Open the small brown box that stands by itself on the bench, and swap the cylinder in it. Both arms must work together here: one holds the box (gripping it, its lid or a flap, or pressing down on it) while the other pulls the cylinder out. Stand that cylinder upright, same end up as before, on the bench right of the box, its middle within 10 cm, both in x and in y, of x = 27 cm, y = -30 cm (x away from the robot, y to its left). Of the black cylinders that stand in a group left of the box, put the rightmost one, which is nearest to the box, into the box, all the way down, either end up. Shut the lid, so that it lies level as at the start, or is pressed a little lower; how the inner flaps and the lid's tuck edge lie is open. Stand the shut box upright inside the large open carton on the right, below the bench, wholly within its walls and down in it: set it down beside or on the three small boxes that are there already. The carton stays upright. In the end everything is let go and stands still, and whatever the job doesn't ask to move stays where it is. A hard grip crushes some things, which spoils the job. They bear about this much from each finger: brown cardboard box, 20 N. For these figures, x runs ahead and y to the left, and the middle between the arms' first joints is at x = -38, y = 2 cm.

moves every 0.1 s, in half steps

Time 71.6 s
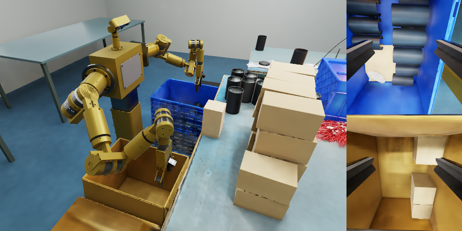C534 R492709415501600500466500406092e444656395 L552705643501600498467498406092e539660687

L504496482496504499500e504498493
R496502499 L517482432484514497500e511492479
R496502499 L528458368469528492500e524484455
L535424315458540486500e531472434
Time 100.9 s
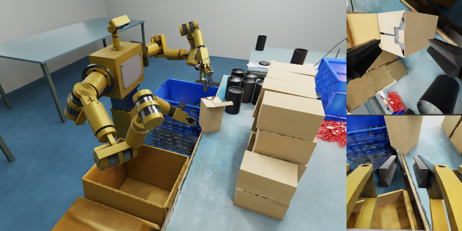C534 R522642447545566560580500440029e457641398 L549634507518575436481567572074e538609617

L497524497
L497524497500502500500
L497528497
L497530497499504502500
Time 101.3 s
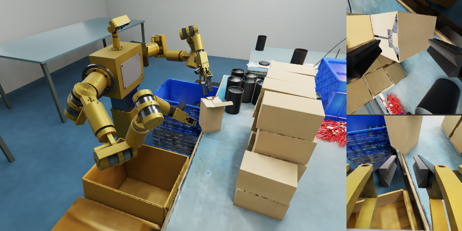C534 R522642447545566560580500440029e457641398 L549640506517574435482567572074e539614617

L496530494
L497530495
L497524497502502501500
L499524496
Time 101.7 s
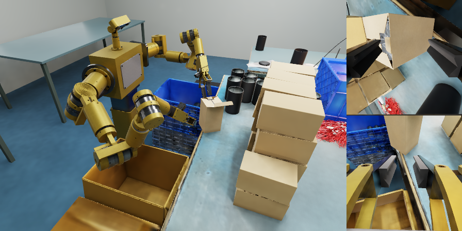C534 R522642447545566560580500440029e457641398 L548645505515575435483567572074e539618617

L503526492
L501520496
L498518499
L500518500
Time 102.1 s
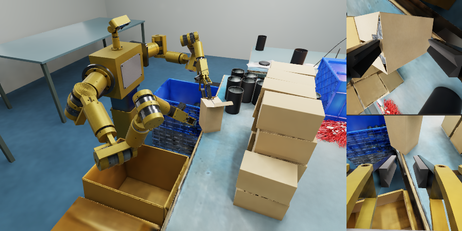C534 R522642447545566560580500440029e457641398 L548649504515575435483566573074e539620617

L501516498
L502512494
L504516489
L504520482
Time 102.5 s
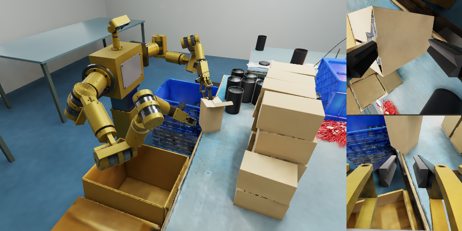C534 R522642447545566560580500440029e457641398 L549652503516575435482567572074e539622617

L502516488
L499496496
L500482500
L498476499
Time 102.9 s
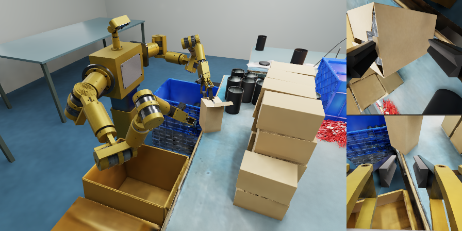C534 R522642447545566560580500440029e457641398 L551652501516575435482567572074e538621616

L496478499
L493478496
L491478495
L487480496e498476499
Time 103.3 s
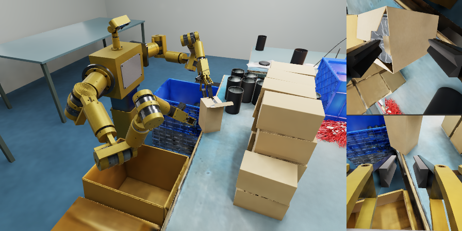C534 R522642447545566560580500440029e457641398 L549648501516575435482567572074e538618615

L485480493e498476499
L489482494
L484484492
L478488490
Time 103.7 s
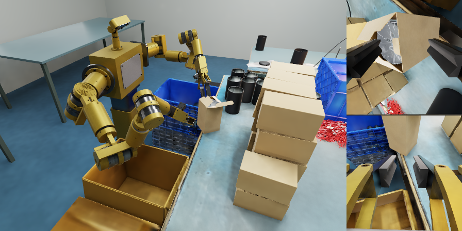C534 R522642447545566560580500440029e457641398 L545644499516574435483567572074e537614614

L476488490
L481492494
L479496493
L476496490
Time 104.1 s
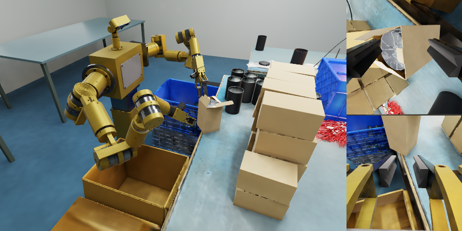C534 R522642447545566560580500440029e457641398 L541643497516574435482567572074e535613612

L476496490e496482499
L477504492e499488502
L482510496
L484510497
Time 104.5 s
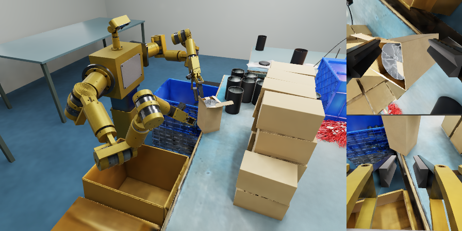C534 R522642447545566560580500440029e457641398 L536643496516575435483567573074e534611611

L503508503
L521508507
L527510509
L526510511e516500520
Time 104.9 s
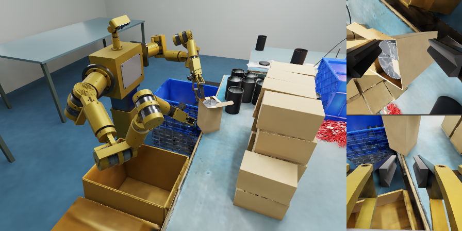C534 R522642447545566560580500440029e457641398 L538646497515575435483566573074e535612613

L526510511e516498522
L528508512
L522510510
L522516510
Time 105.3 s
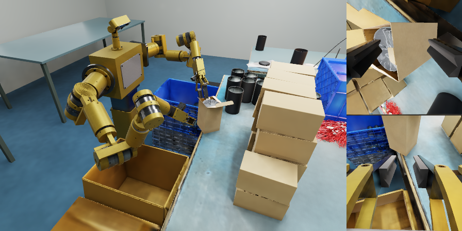C534 R522642447545566560580500440029e457641398 L543647499516575435483567573074e538613616

L522518510
L520518509
L519516506
L521514505
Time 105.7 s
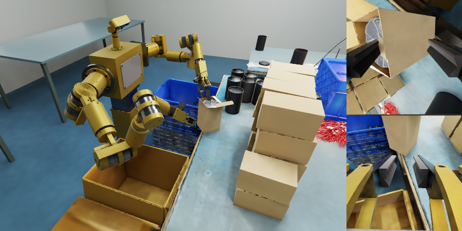C534 R522642447545566560580500440029e457641398 L547651500515575435483566573074e539615618

L520500505
L515486505
L512480502
L510480501
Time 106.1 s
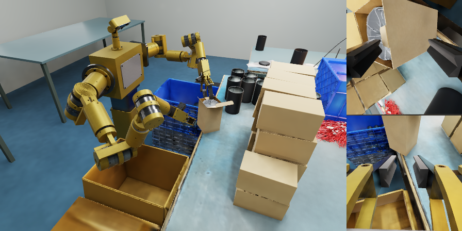C534 R522642447545566560580500440029e457641398 L551649501516575435483567573074e540614619

L513480500
L516480501
L518482502
L518484502
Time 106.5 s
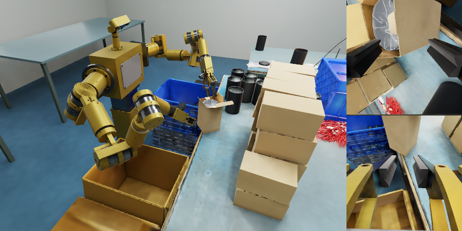C534 R522642447545566560580500440029e457641398 L555645502516575435482567572074e540611619

L519488500
L521490501
L518492502
L512494502
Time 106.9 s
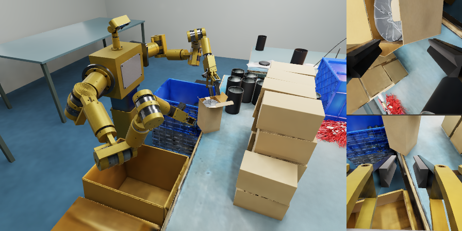C534 R522642447545566560580500440029e457641398 L559644502516575436482566573074e539610619

L512496502
L515498501
L515498501
L512498502
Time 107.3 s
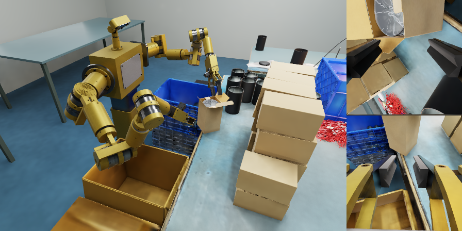C534 R522642447545566560580500440029e457641398 L561643503516575436482566573074e539609619

L510498501
L510498501
L506498500
L506500500
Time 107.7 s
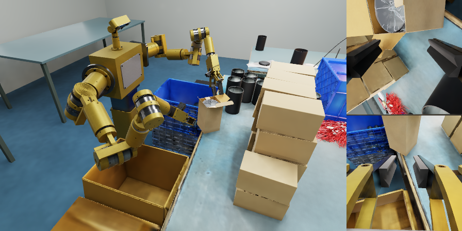C534 R522642447545566560580500440029e457641398 L563643503516575436482566573074e539609619

L506502502
L506502502
L506500502
L506500502
